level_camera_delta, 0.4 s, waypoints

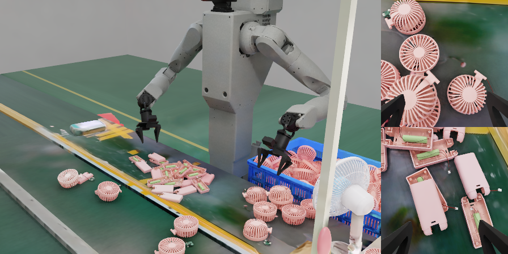R -205 789 1967, 16 81 -56, -93 -7 -36, 72. L 314 735 1528, -44 79 -42, -70 -1 71, 89. Base. Head 21 62. Camera 895, 0 34 94, 100 0 0

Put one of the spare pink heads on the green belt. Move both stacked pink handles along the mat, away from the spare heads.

R506506498507488501501 L541497475507501491499
